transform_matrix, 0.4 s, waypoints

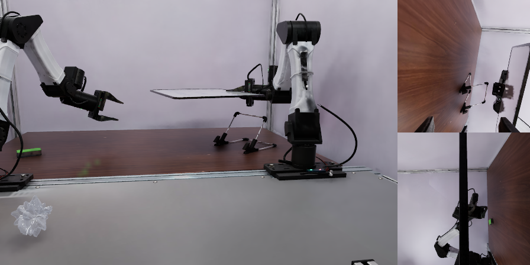R 404 -293 197, 44 90 1, -1 2 -100, 4. L 429 126 128, 38 -86 -33, 16 -29 94, 60. Camera -802 14 270, 97 -15 -18, -15 -99 0
right matrix: 0.900 -0.006 0.435 0.404 -0.435 0.017 0.900 -0.293 -0.012 -1.000 0.013 0.197; gripper: 0.004
left matrix: 0.911 0.159 0.380 0.429 0.412 -0.295 -0.862 0.126 -0.025 0.942 -0.334 0.128; gripper: 0.060

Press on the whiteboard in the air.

right matrix: 0.900 -0.029 0.435 0.402 -0.435 0.028 0.900 -0.292 -0.038 -0.999 0.013 0.200; gripper: 0.000
left matrix: 0.943 0.043 0.331 0.445 0.333 -0.069 -0.940 0.079 -0.017 0.997 -0.079 0.178
